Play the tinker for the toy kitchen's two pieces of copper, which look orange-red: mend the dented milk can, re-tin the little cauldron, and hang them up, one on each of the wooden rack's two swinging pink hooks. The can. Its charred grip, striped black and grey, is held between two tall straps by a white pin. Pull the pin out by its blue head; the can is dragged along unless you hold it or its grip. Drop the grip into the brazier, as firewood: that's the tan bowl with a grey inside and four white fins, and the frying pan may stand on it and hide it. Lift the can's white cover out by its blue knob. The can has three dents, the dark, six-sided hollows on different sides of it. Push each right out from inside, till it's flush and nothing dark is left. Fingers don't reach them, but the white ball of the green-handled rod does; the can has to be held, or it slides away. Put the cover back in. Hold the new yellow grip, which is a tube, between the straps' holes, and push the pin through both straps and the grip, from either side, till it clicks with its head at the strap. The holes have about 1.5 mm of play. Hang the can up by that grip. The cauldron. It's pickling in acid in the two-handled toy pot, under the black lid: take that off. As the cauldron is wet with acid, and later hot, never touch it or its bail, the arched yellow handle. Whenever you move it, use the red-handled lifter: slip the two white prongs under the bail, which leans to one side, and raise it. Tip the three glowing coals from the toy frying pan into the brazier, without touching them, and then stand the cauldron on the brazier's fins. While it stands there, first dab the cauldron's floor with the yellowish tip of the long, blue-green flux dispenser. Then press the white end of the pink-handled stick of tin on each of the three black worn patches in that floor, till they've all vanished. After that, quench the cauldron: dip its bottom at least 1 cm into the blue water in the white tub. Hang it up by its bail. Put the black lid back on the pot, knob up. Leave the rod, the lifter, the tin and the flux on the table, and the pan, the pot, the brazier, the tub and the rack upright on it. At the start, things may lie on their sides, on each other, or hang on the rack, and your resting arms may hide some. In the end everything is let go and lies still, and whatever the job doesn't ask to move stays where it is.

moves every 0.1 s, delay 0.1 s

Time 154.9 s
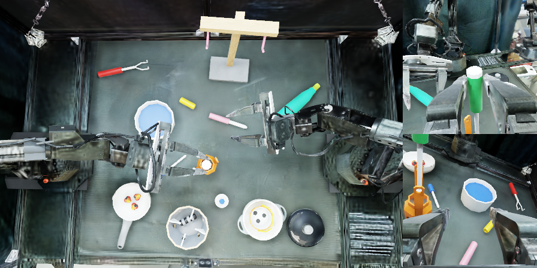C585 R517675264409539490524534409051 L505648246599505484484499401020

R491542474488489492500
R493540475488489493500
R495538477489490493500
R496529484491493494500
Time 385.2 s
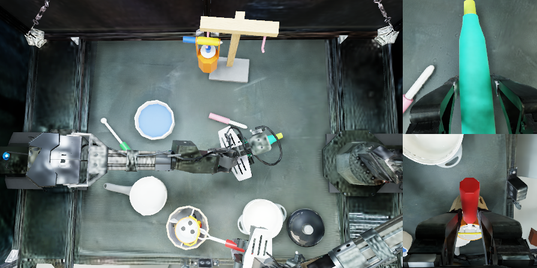C585 R518679199468594509517497598017 L534711259554582521538498408041

L504504505
L504502505
L503502504
L503500504
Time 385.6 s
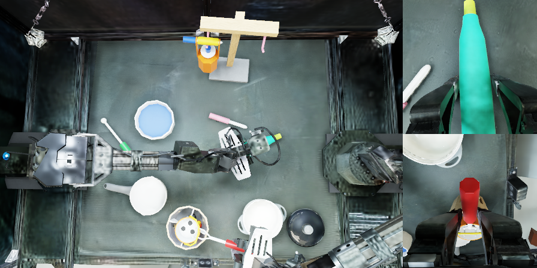C585 R518679199468594509517497598017 L534715259554582521538499408041

L503501504
L504500504
L503498504
L502498504
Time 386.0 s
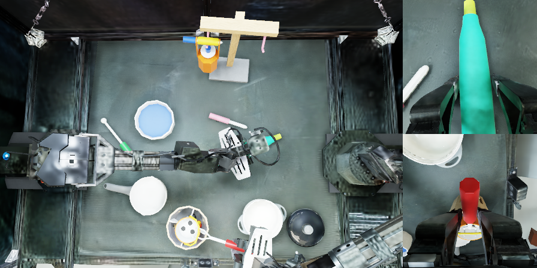C585 R518679199468594509517497598017 L535716259555581521538498407041

L501498504
L501498504
L501497505
L501498504
